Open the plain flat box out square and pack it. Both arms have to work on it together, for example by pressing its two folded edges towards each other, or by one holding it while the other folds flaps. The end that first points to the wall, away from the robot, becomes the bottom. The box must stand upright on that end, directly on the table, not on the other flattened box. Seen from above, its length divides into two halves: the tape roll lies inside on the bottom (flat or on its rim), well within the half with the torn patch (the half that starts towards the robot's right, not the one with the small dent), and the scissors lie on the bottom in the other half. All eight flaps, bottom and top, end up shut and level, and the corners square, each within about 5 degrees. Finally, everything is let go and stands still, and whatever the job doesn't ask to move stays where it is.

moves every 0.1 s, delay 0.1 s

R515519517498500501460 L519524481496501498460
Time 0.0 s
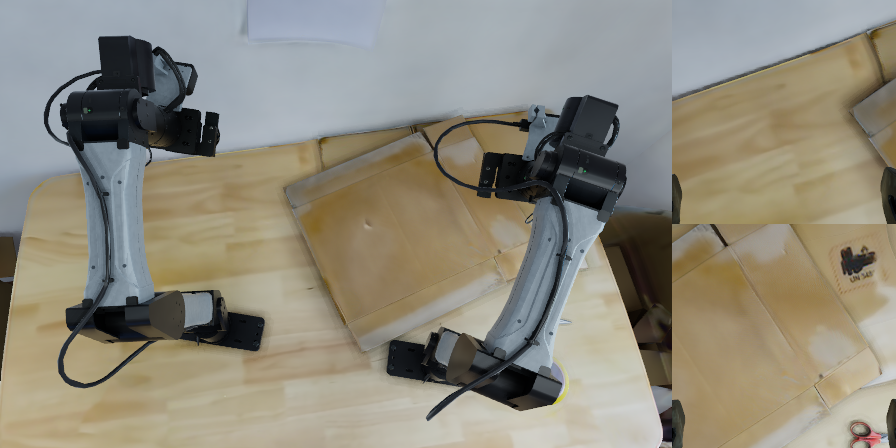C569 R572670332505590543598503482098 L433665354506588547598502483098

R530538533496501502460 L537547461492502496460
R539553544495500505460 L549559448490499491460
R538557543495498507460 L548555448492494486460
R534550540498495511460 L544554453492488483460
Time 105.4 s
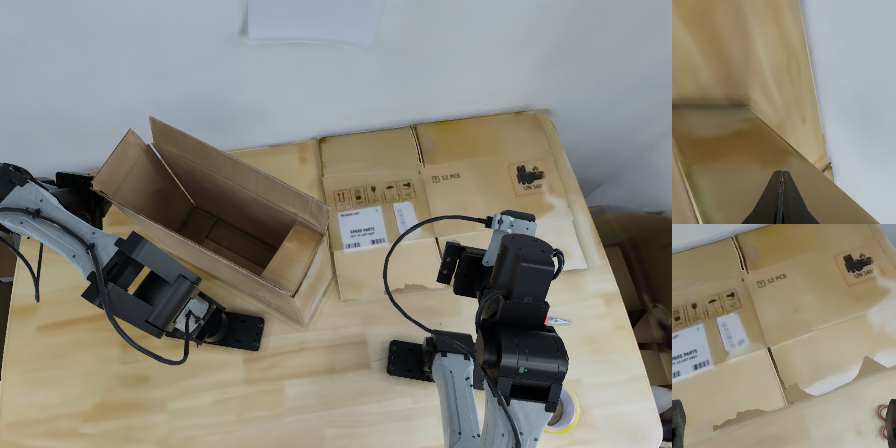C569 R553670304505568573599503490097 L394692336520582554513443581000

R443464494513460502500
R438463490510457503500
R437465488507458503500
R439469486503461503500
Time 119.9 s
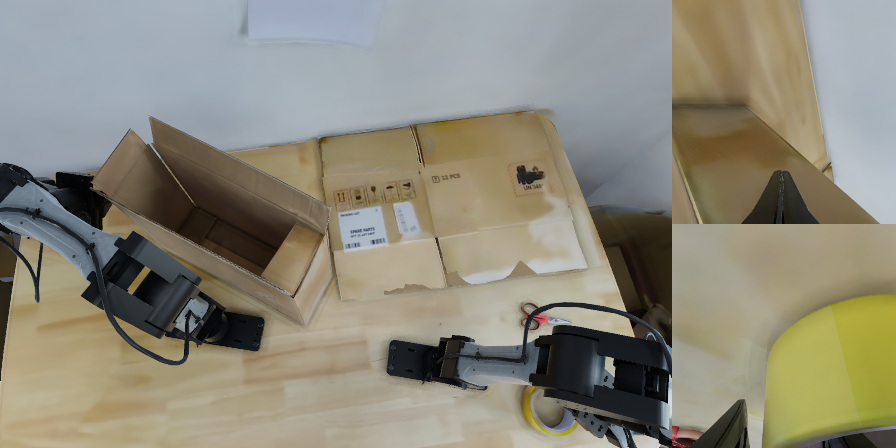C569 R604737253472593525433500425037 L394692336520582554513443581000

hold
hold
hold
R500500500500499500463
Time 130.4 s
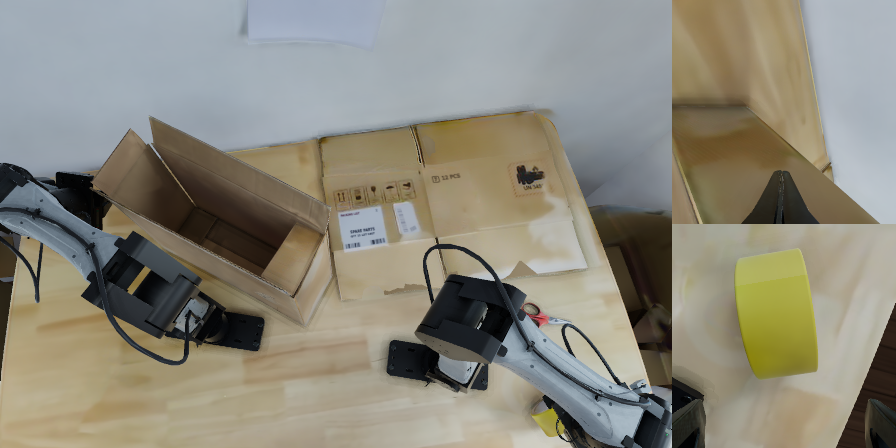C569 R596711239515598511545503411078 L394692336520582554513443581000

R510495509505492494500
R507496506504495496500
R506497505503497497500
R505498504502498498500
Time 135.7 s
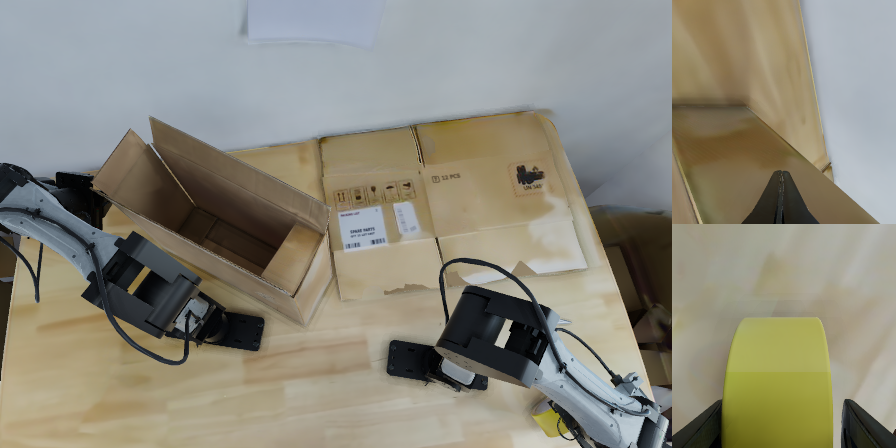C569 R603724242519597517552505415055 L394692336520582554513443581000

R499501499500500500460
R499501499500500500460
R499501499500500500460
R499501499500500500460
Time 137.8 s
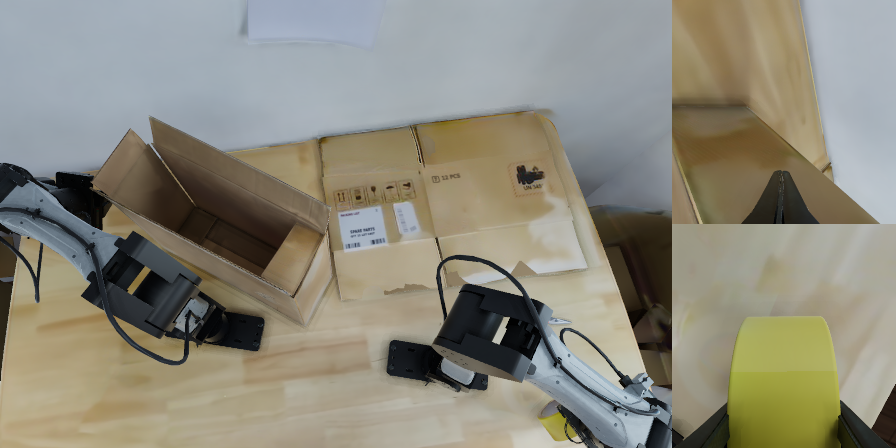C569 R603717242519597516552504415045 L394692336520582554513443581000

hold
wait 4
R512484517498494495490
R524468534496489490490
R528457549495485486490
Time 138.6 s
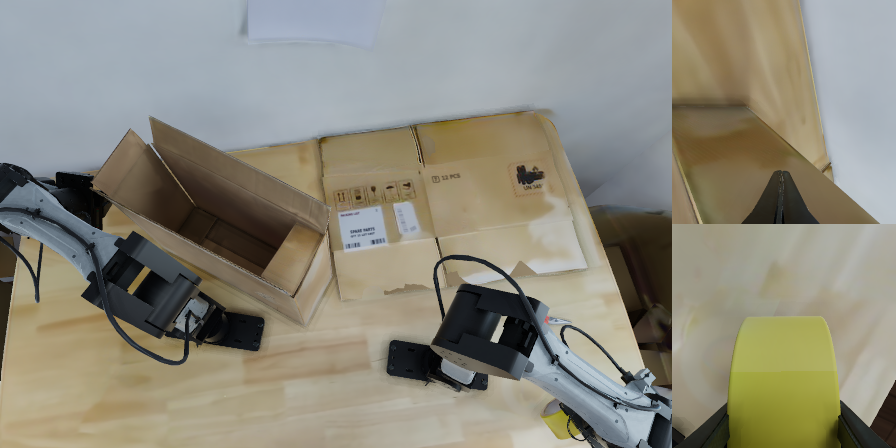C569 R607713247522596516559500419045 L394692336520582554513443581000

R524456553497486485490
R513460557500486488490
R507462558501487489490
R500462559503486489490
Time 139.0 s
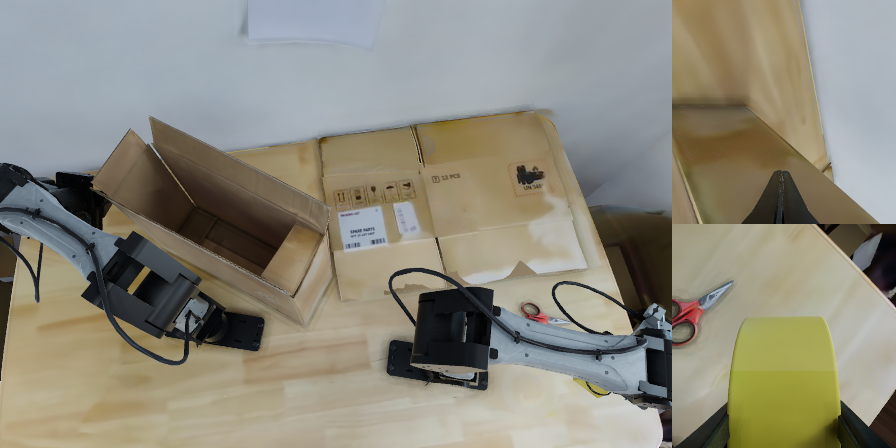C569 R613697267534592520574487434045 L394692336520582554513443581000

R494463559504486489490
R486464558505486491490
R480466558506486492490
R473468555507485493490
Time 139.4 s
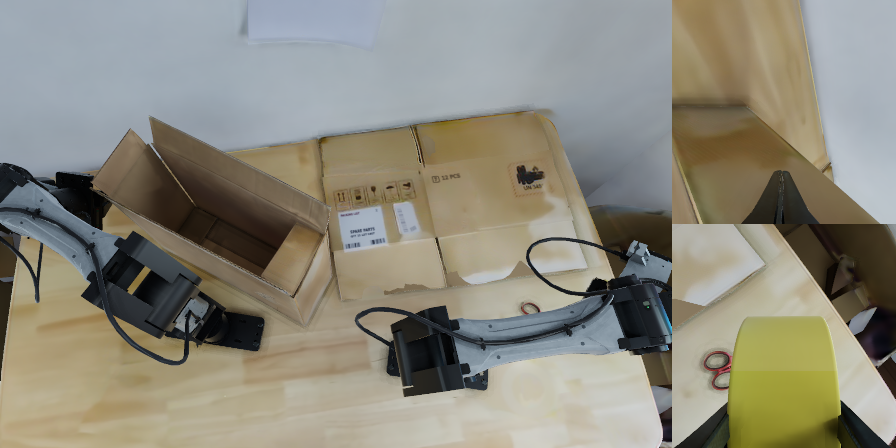C569 R609684289540585534585479452045 L394692336520582554513443581000

R468469552508485494490
R462470548509484496490
R458471546509483497490
R451474542509482499490
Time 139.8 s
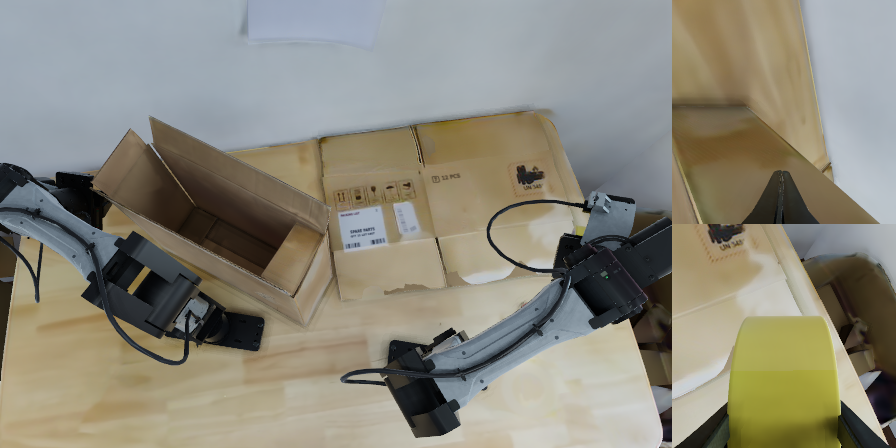C569 R596673308535579551593477472045 L394692336520582554513443581000

R447475538509482500490
R443477531508482502490
R441478526508482503490
R438480518507481505490
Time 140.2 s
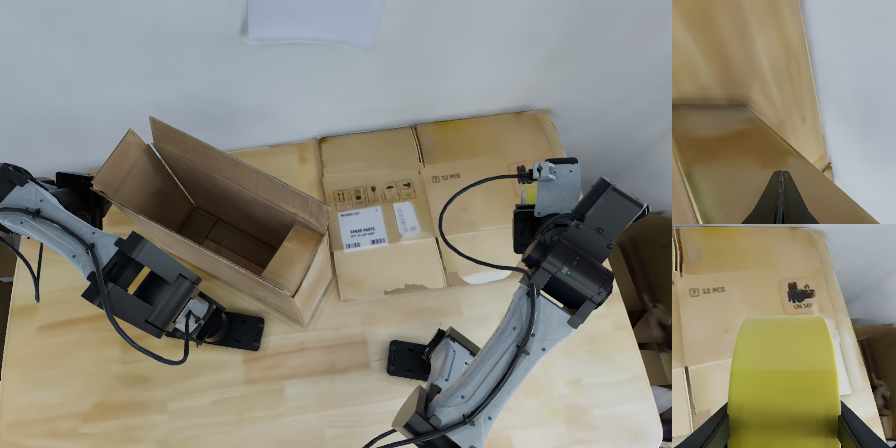C569 R574665320517573567598478499045 L394692336520582554513443581000

R437482513507480506490
R435483505506479507490
R434483499505478508490
R435484490504477508490
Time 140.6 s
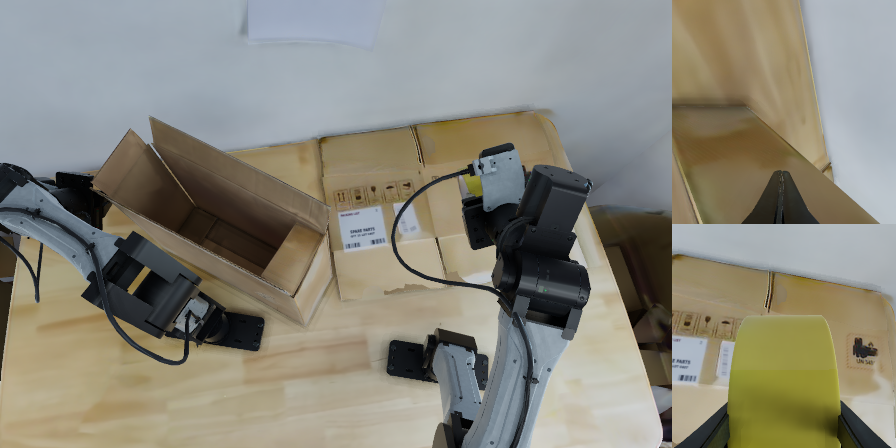C569 R549658322490567573594483528045 L394692336520582554513443581000

R436485484503477509490
R439486476501476509490
R441489471499476510490
R445490463498475510490
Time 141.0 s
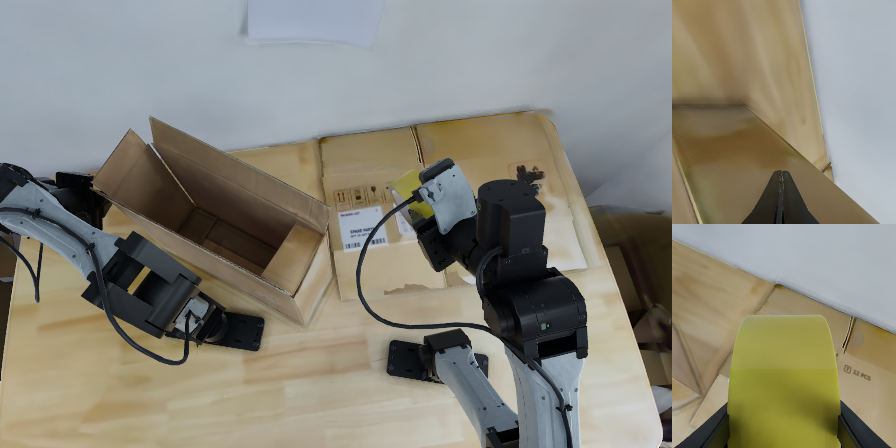C569 R525653313458562566580490560045 L394692336520582554513443581000

R449490457496474509490
R456492451494473508490
R460493447493472508490
R476496467494484505490
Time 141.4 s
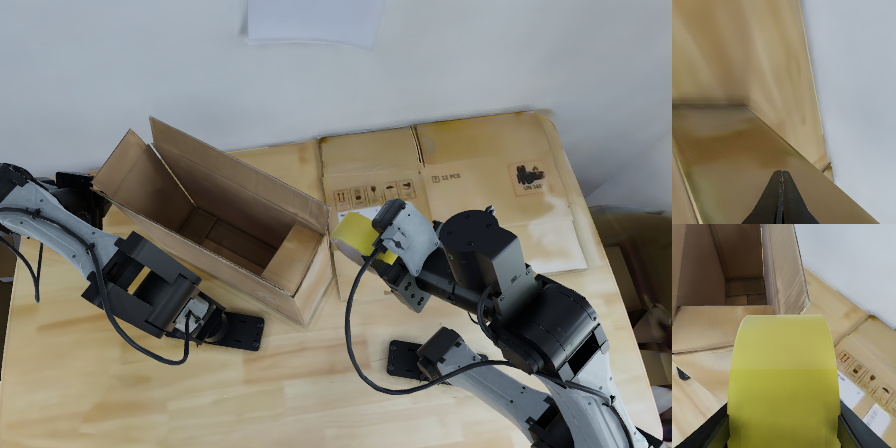C569 R508650295431560540550500586045 L394692336520582554513443581000

R490498488496496503490
R498500503498503501490
R498501506499504500490
R498501506500503499490
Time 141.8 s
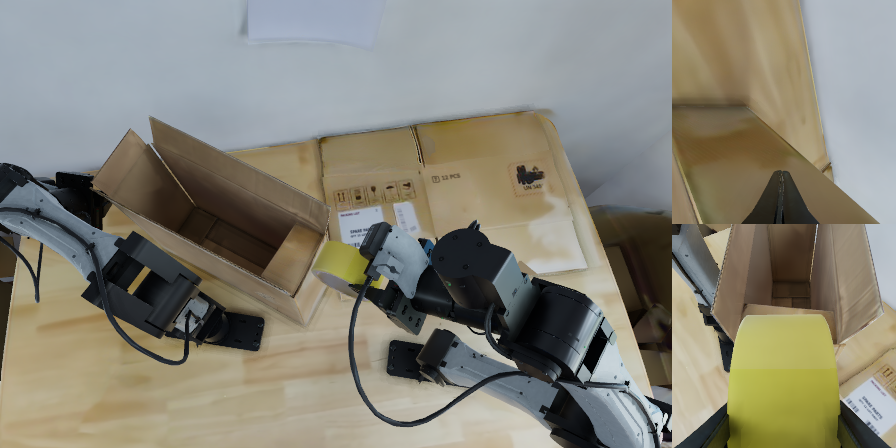C569 R506649291427559534545504589045 L394692336520582554513443581000

R498501506
R498501505
R498501504
R498501503
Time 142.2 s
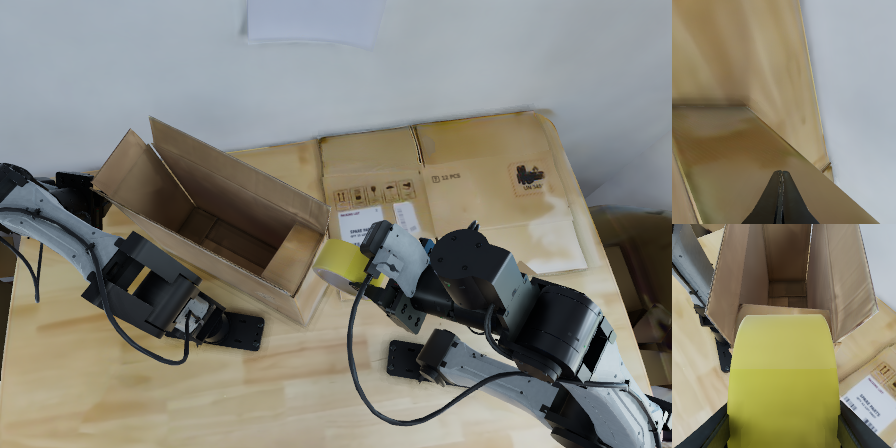C569 R506650291428560536547503588045 L394692336520582554513443581000

R498501502
R498500501
hold
hold
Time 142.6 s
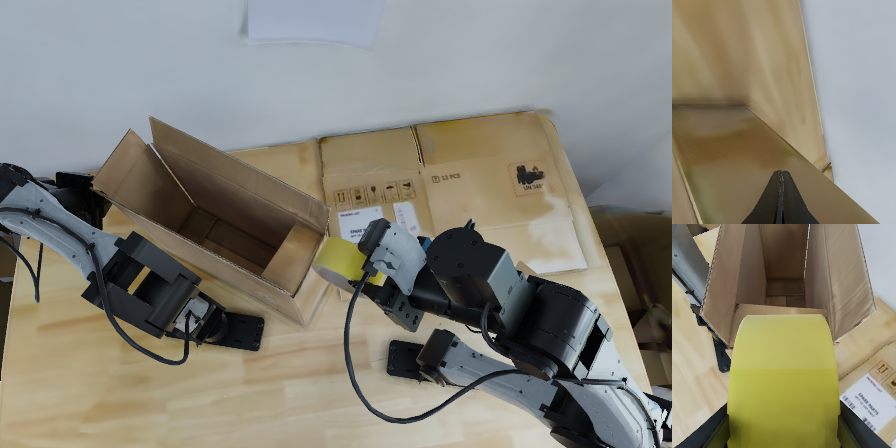C569 R506650292429560536547503588045 L394692336520582554513443581000

hold
hold
R487500507499500499490
R474500515498500498490
R464502521497500496490
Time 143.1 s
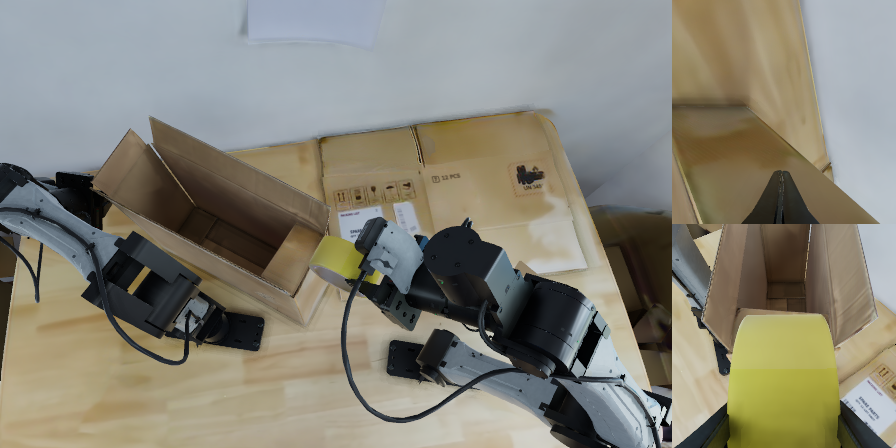C569 R502649294428560535546503588045 L394692336520582554513443581000

R475503515498501496490
R477500513499501497490
R475496515499501498490
R471493518499501498490
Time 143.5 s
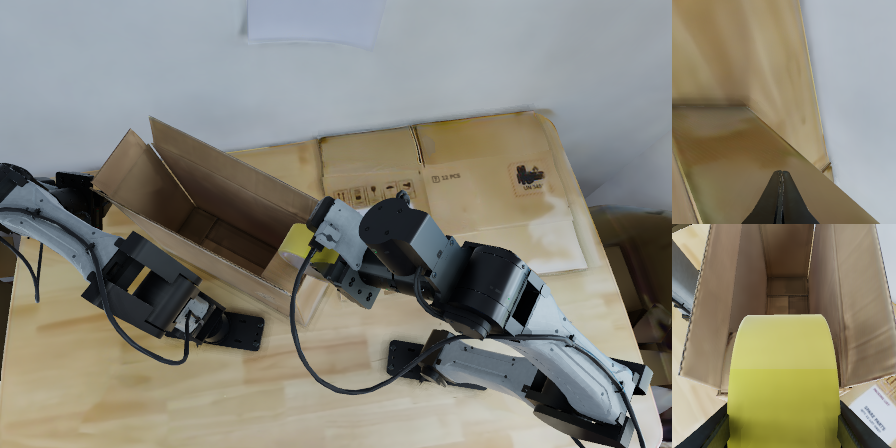C569 R491651300432566533547504588045 L394692336520582554513443581000

R469496519499501497490
R466499519498500496490
R469499518498500496490
R471499516498501496490
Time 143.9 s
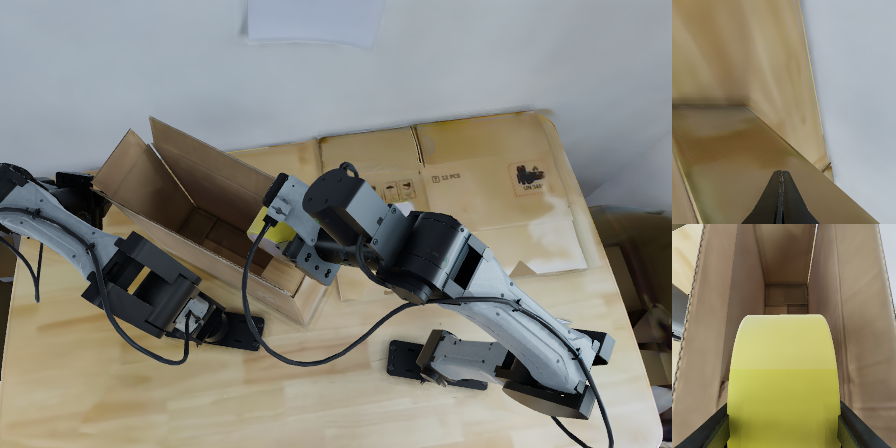C569 R478652307437571531547504588045 L394692336520582554513443581000

R472503516497501495490
R472509516496501493490
R473516516496500491490
R473519515496500491490
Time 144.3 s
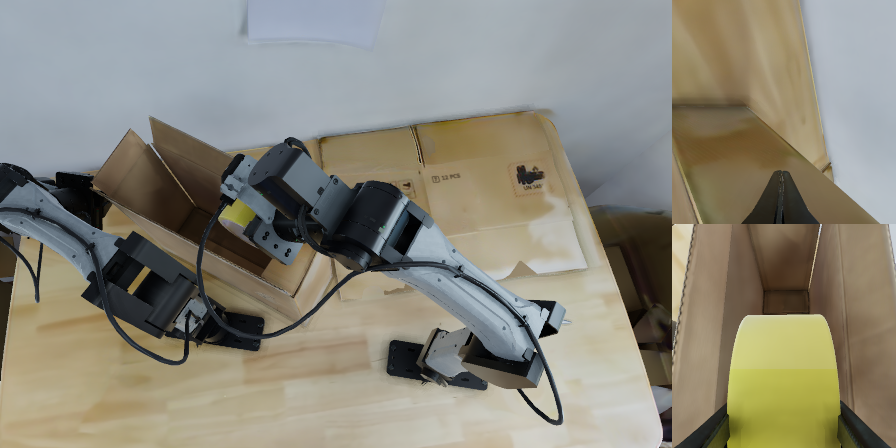C569 R467655313442576528548504588045 L394692336520582554513443581000

R478517512496500493490
R481522511496500492490
R483527510495500490490
R488523508496500491490
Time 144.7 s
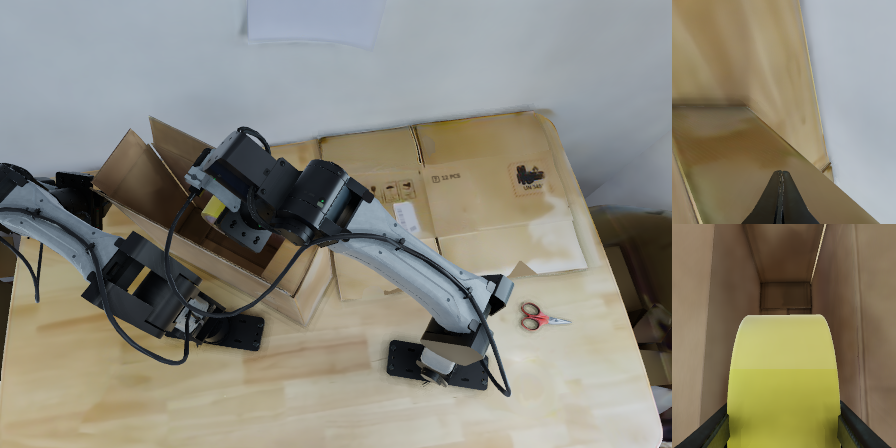C569 R459663317449583524548503588045 L394692336520582554513443581000

R489528507495500491490
R491531505495500491490
R493531504495500491490
R497536502495500490490
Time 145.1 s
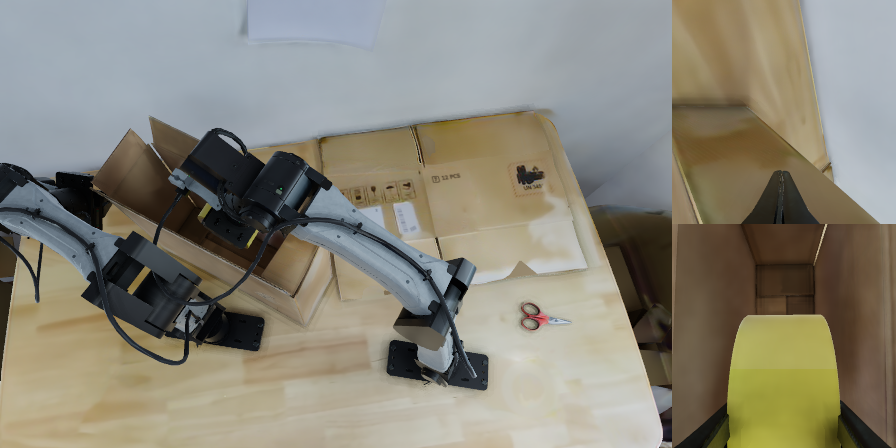C569 R454673320458588520548503587045 L394692336520582554513443581000

R501540500494500489490
R504536499495500490490
R505543498494500488490
R507548497493500487490
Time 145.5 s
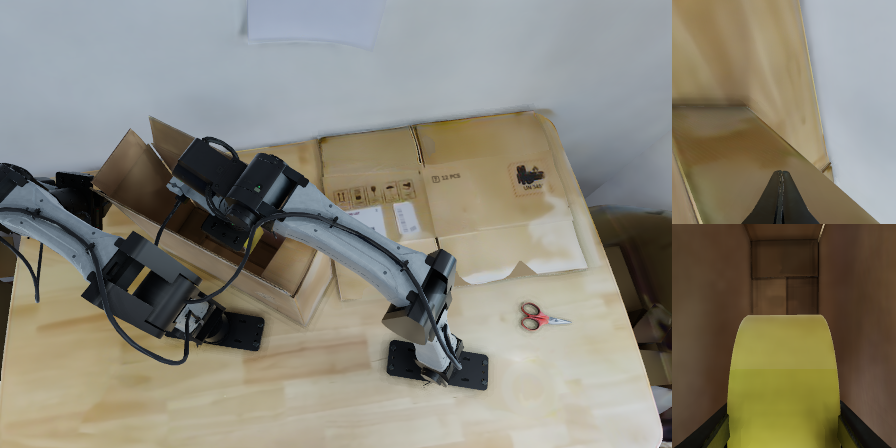C569 R454682320465592516549503587045 L394692336520582554513443581000

R508543496494500488490
R510545495493500488490
R512546494493500487490
R511538495494500489490
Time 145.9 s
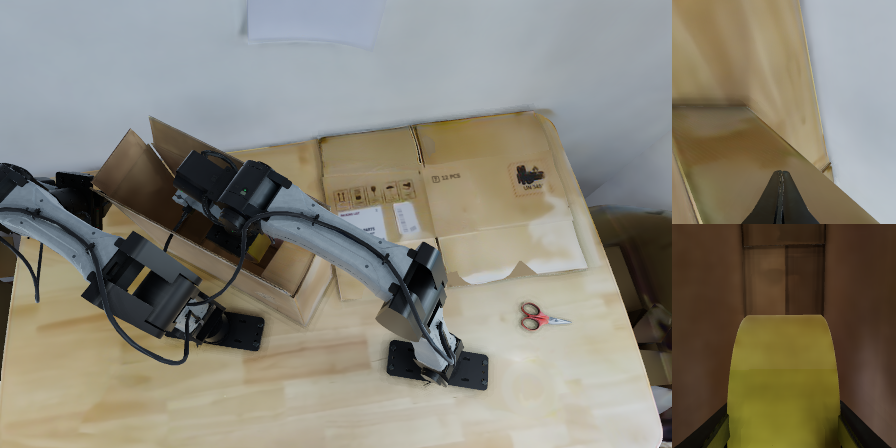C569 R455694319475596511549503587045 L394692336520582554513443581000

R513541494494500488490
R516542492494500488490
R520545490492500486490
R520544490492500485490
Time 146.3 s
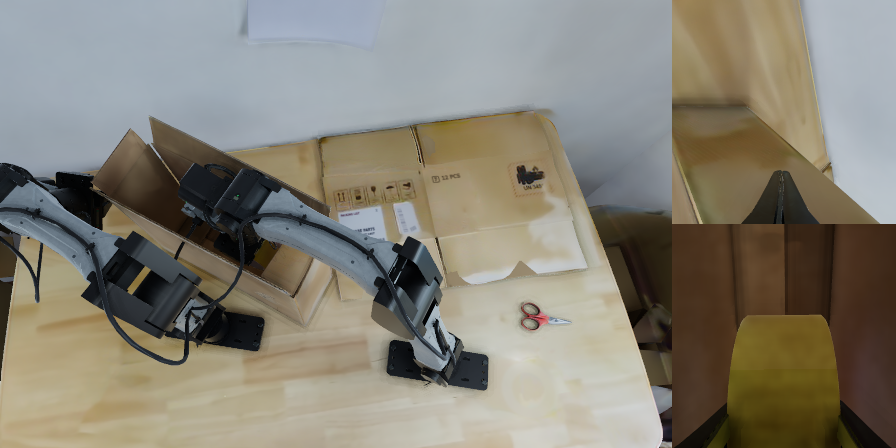C569 R458705318485599505549503587045 L394692336520582554513443581000

R516533492494500488490
R516528492495500490490
R516525492495500491490
R515523493495500492490
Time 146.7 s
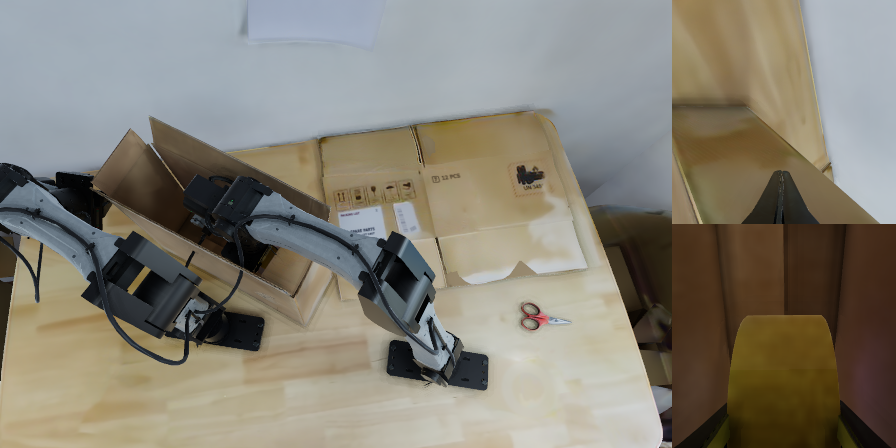C569 R461712316493600501550502587045 L394692336520582554513443581000

R513522494496500492490
R513521494496500492490
R512520494496500493490
R512519494496500493490
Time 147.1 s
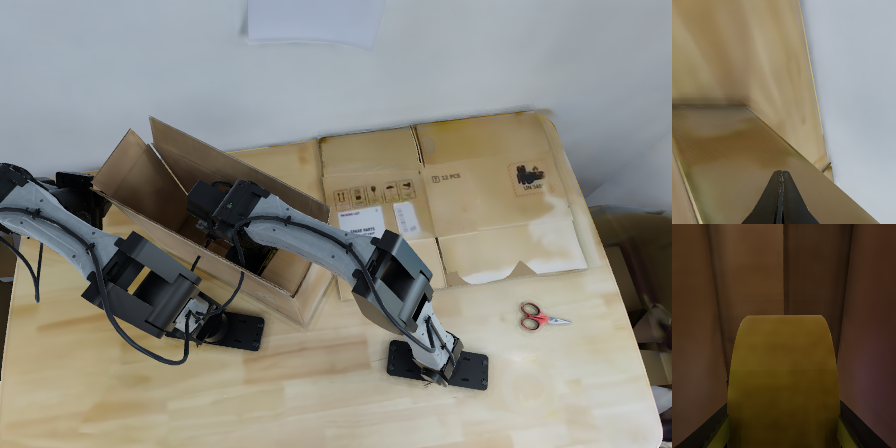C569 R463716316497600499550502587045 L394692336520582554513443581000

R512518494496500493490
R513518494496500492490
R513518493496500492490
R513515494496500493490
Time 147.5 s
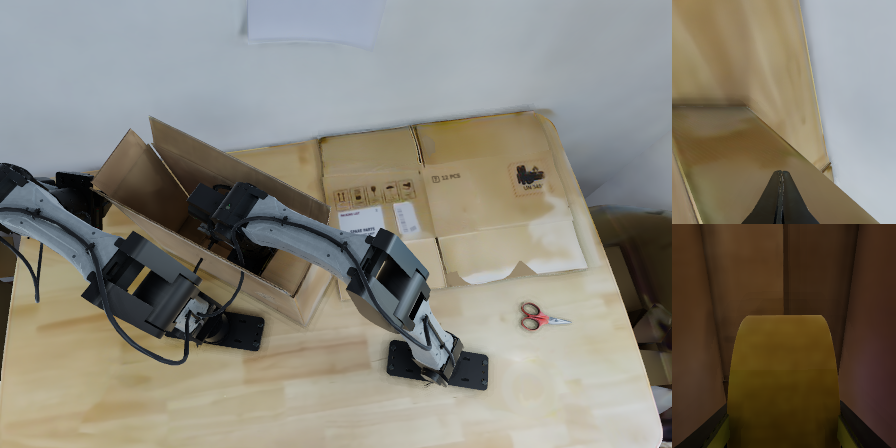C569 R463719315500600498550502587045 L394692336520582554513443581000

R512512494496500494490
R512510494497500494490
R512510494497500494490
R512510494497500494490
R511510494497500494490
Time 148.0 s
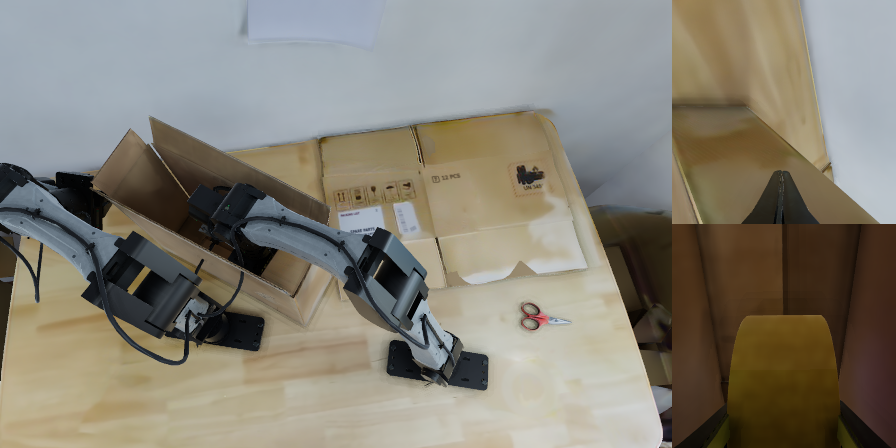C569 R464720315501600497550502587045 L394692336520582554513443581000

R509508496497500496490
R506504497498500497490
R504501498
hold
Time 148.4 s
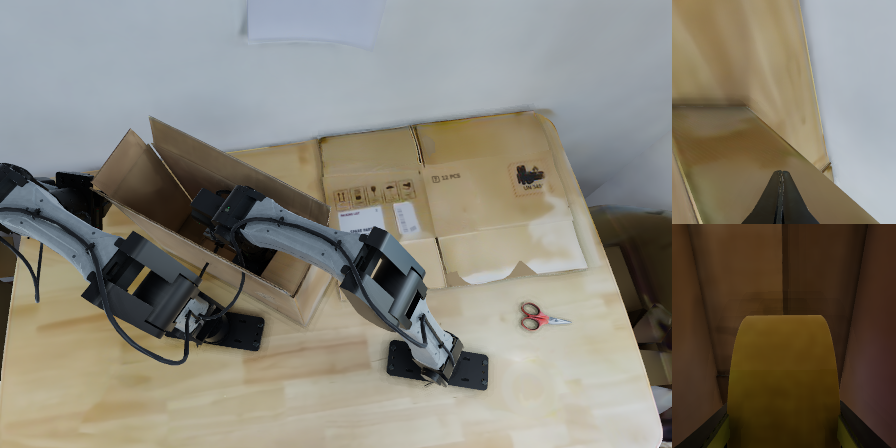C569 R466722314505600495550502587045 L394692336520582554513443581000

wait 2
R501502500
R500503500
R500504500
R499504500
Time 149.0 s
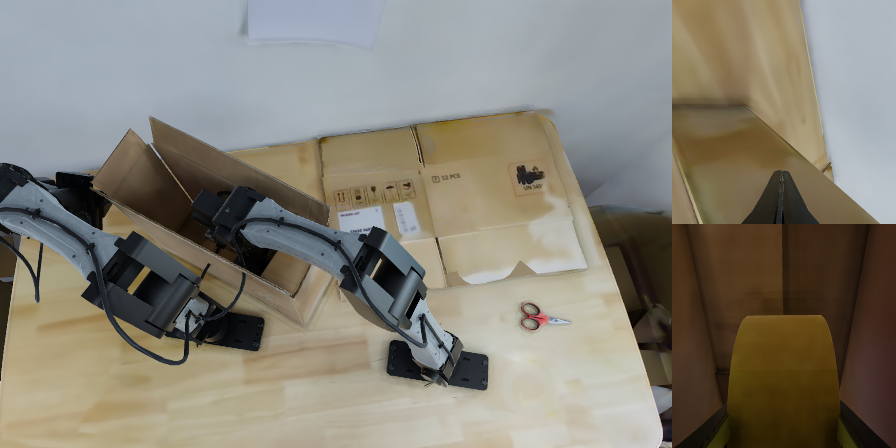C569 R467722314506600494550502587045 L394692336520582554513443581000

R499505500
R498505501
R496505502
R496505502
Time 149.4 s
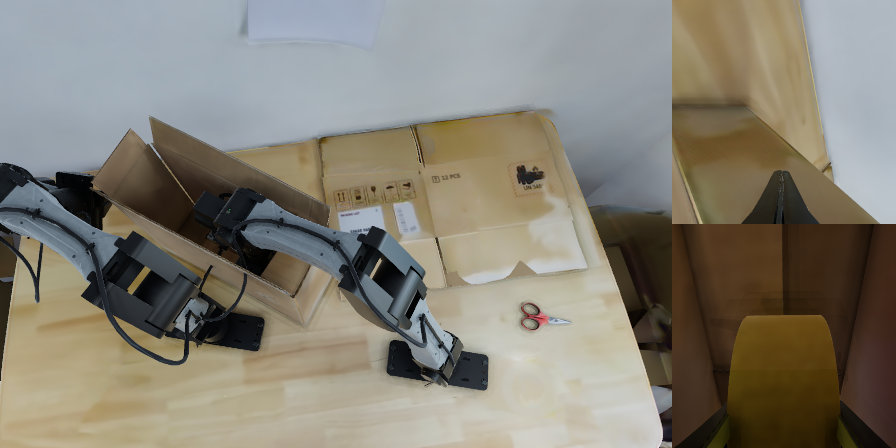C569 R468724313507600494550502587045 L394692336520582554513443581000

R497506501
R500500500500500500490
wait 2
R498500501
R498500501500500501514
R498500501500500501512
R499500501500500501510
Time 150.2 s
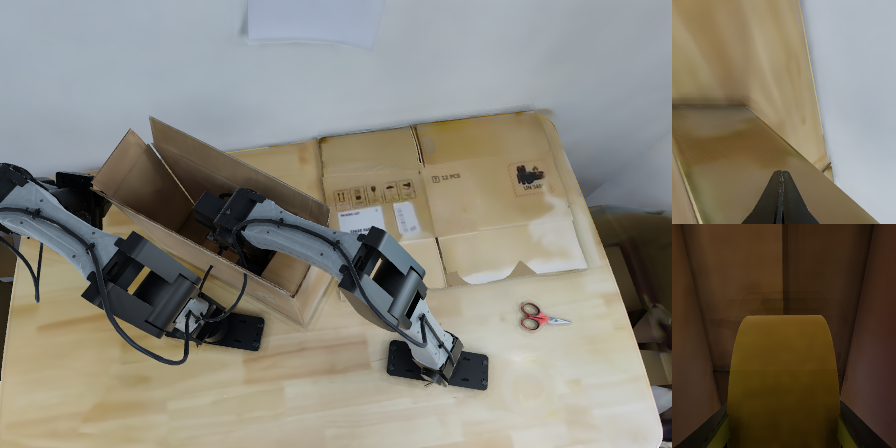C569 R468724313507600494550502587056 L394692336520582554513443581000

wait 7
R496487501502500503500
R493474503503500507500
R481451510507500514500
R468429516511500521500
R464410518514500527488
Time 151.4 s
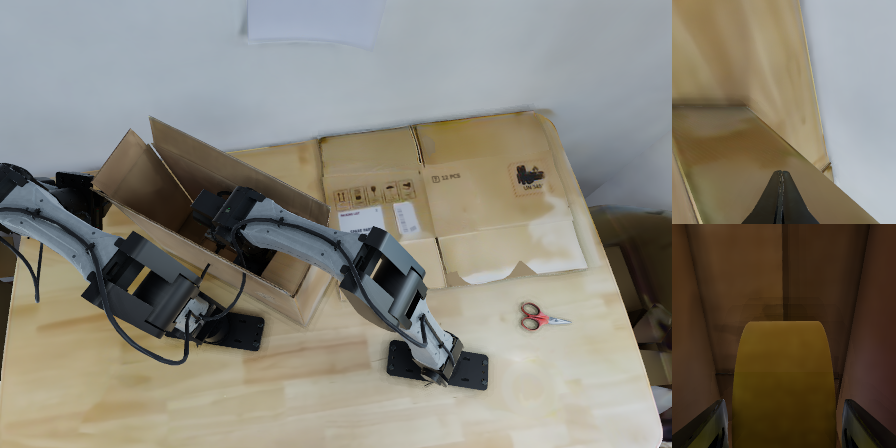C569 R463718316500600498550502587056 L394692336520582554513443581000

R470404515515500528488
R484403507513500526494
R495404500512500525500
R507405493512499525500
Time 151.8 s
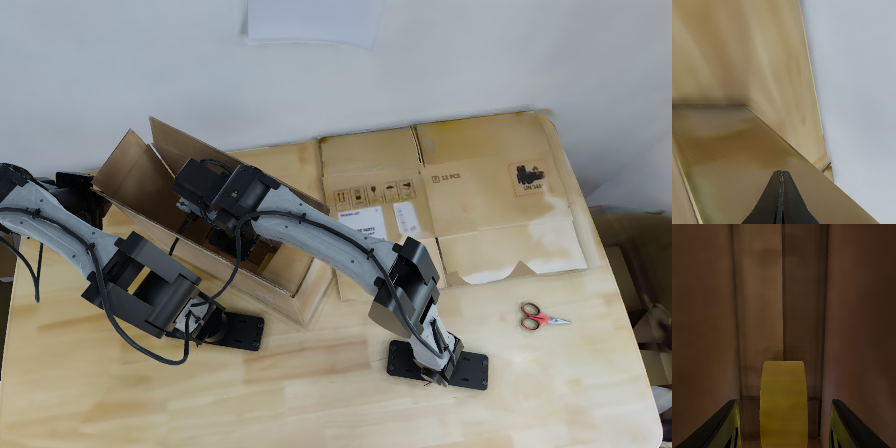C569 R455693320475596512549502587044 L394692336520582554513443581000

R515404490513499526500
R526409484513499526500
R535416480513500525500
R552442471510500520500
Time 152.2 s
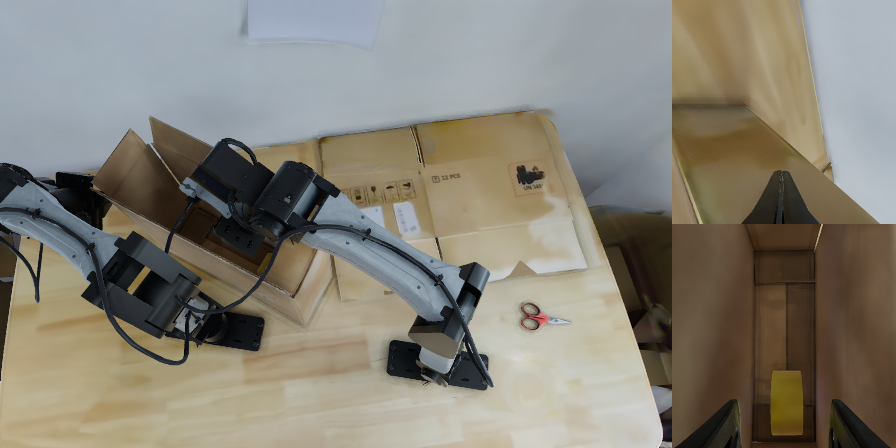C569 R461666316451584524548503588044 L394692336520582554513443581000

R562466467508500515500
R569480467506502511500
R569481470506504510500
R571485475505508509500
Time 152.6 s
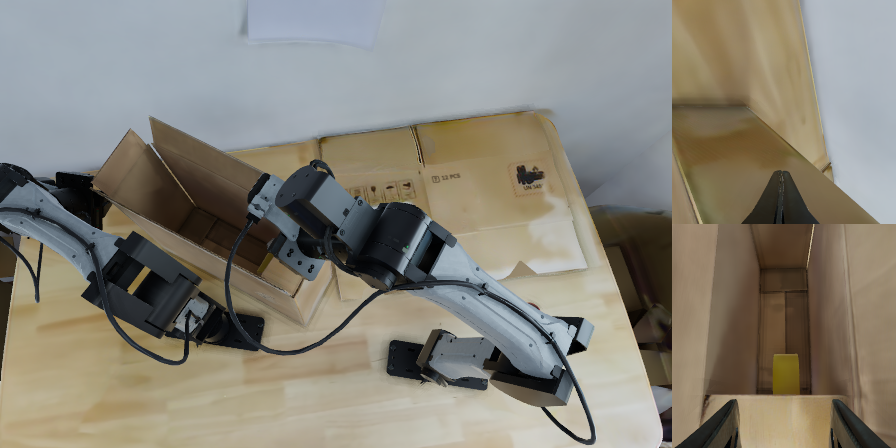C569 R483658305440573531549503587044 L394692336520582554513443581000

R573492479504512507500
R568510496499521501500
R559524513495529498500
R552529533493537497500
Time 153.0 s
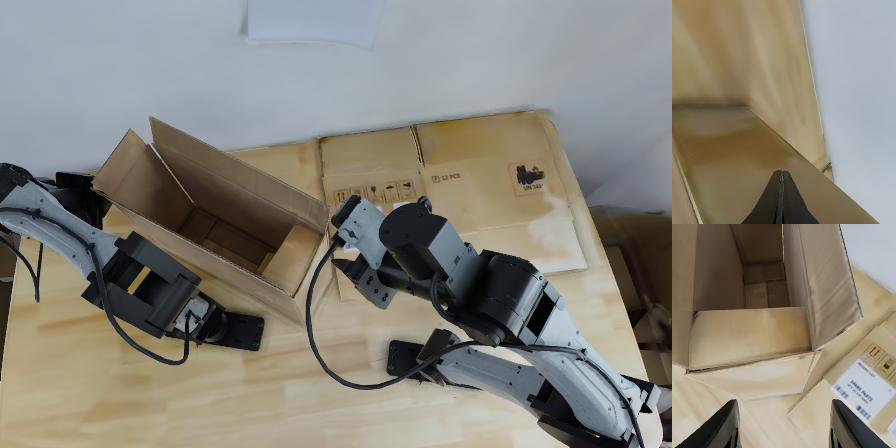C569 R506658302442569543564505577044 L394692336520582554513443581000

R549529544492541498500
R552519546495544502500
R554513545497544504500
R559511540498545505500
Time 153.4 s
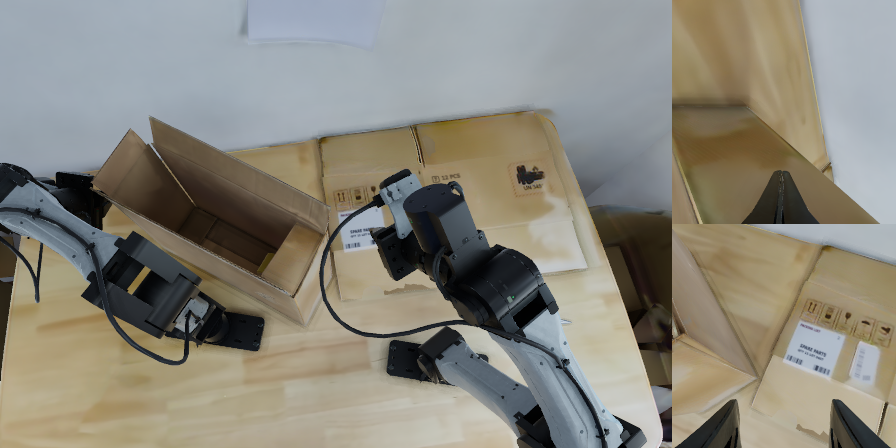C569 R521667316467574558591509540044 L394692336520582554513443581000

R563511536498545505500
R568512528498545505500
R571514523499545505500
R574518513498544505500
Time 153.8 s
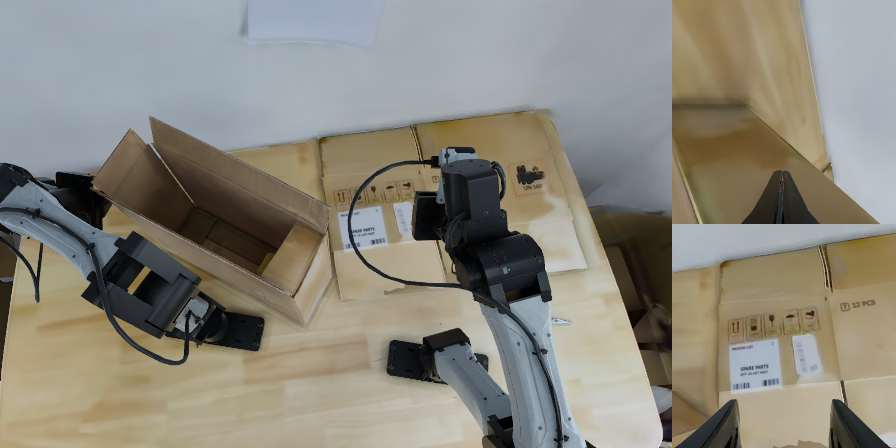C569 R542672327494575566599515492044 L394692336520582554513443581000

R575522506497544505500
R574527496496543505500
R572530489496542504500
R568533480495541504500
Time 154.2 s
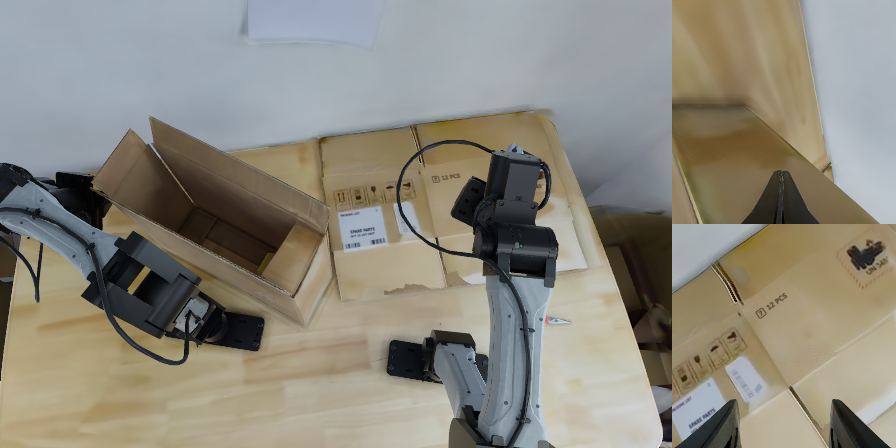C569 R566682328520579557583518447044 L394692336520582554513443581000

R565534474495540504500
R560536466494540505500
R557537461494539505500
R550539455493538505500
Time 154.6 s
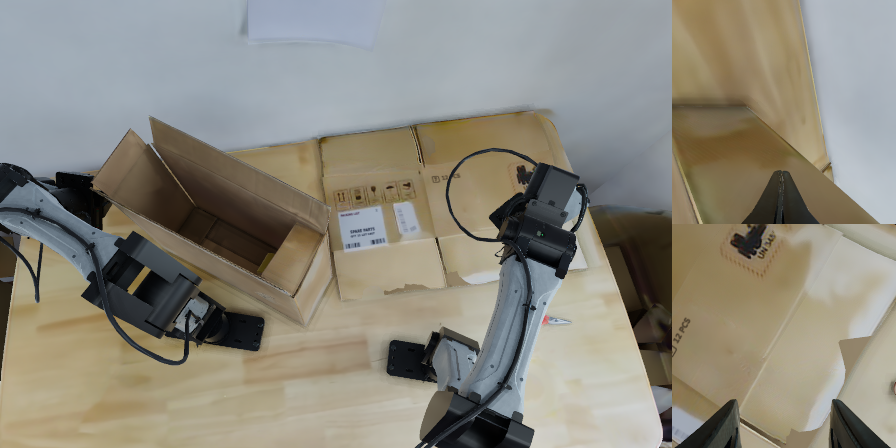C569 R585695318535586538551516416044 L394692336520582554513443581000

R544541450493538505500
R535542445493537506500
R530542442492537506500
R521543439492536507500
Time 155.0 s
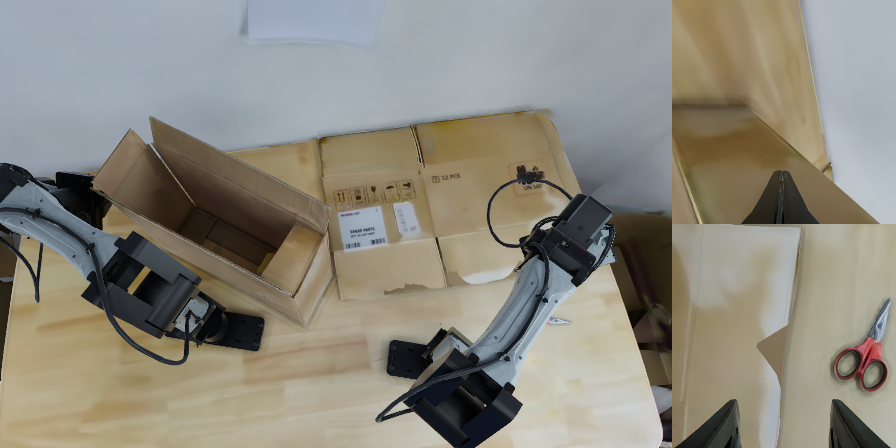C569 R597711302537592514513510401044 L394692336520582554513443581000

R514543437492535507500
R507526457494524504500
R504510478497513501500
R505498493499506498500
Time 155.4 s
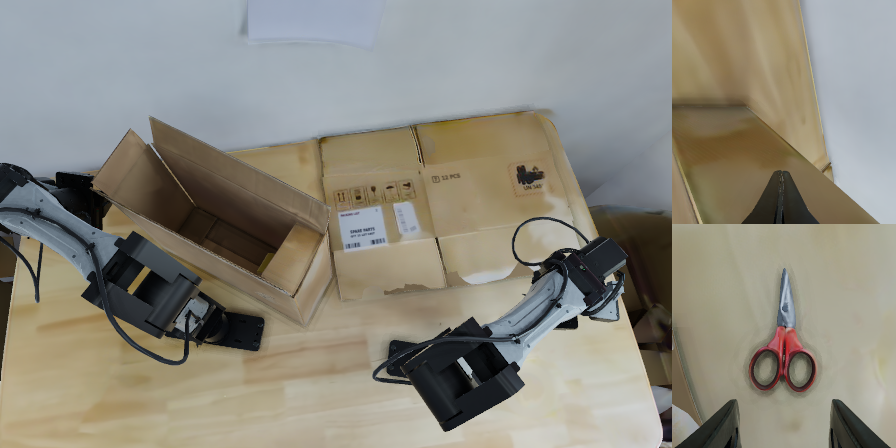C569 R599722288531595498485503401044 L394692336520582554513443581000

R504497494499504497500
R504497495499503497500
R504497495498503497500
R503497496499502498500
